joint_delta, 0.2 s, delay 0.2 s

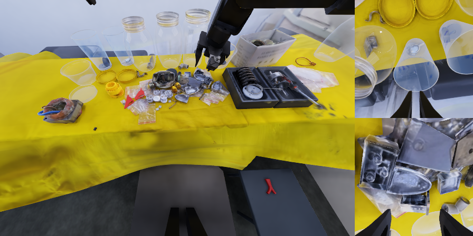R joints -102 26 98 -96 20 70 -22, 588 -75 53, 20 19 -96, 17 96 23, 51. L joints 123 -36 -119 71 -63 -19 85, 663 279 215, 12 -2 -99, 16 99 0, 8. Torso joints 176. Base. Camera 215 26 289, 50 0 -87, 0 -100 -1

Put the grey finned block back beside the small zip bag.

R435507491495491518456501 L500500500500500500500499
